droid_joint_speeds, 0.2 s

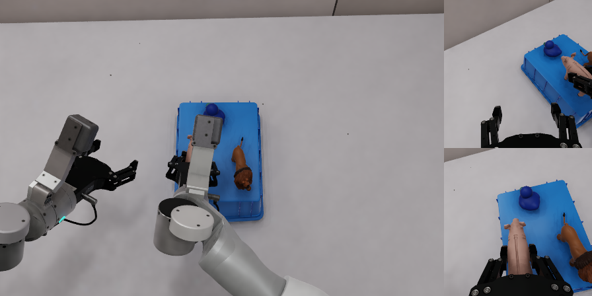R joints 40 -8 -52 -77 72 25 -75, 547 46 132, 77 -1 -64, -13 -98 -14, 31. L joints -25 62 34 -107 -66 35 3, 538 182 171, 71 -44 -55, -52 -85 0, 71. Camera 106 7 1078, 44 -1 -90, -3 -100 0

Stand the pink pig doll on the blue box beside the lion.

[0.00, 0.02, -0.03, 0.00, 0.02, -0.02, 0.01, 0.77, 0.00, 0.00, 0.00, 0.00, 0.00, 0.00, -0.01, 0.00]
